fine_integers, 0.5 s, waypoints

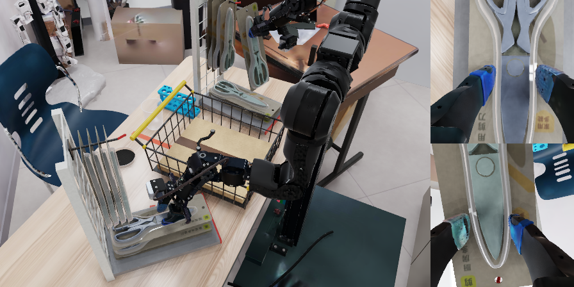R 290 -270 343, 68 -12 -72, 30 95 12, 36. L 290 304 92, 39 47 -79, 74 -67 -3, 38. Camera -96 742 965, 32 -62 -72, -89 -46 0
28996,-27024,34261,4172,23366,-38,3638,29000,30362,9228,-24984,-10976,-8376,3794

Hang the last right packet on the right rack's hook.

30141,-27807,35042,4171,23322,-160,1404,29040,30562,7935,-25040,-10930,-8618,1404
